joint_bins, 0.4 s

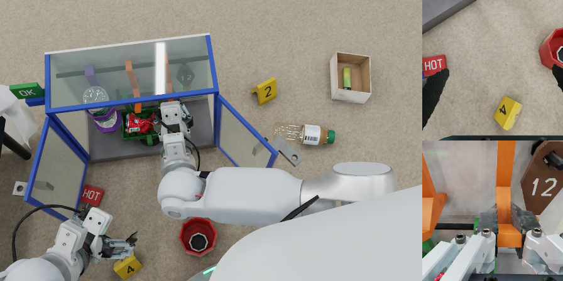R joints -24 85 -52 66 52 14 69, 596 40 224, 95 -11 -29, -11 -99 0, 14. L joints -32 -18 121 -118 -67 1 -15, 316 227 201, 43 -38 -82, -67 -74 0, 100. Camera 103 66 1172, 34 -9 -94, -25 -97 0

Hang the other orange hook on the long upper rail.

124 134 132 113 121 132 122 0 128 128 128 128 128 128 128 255
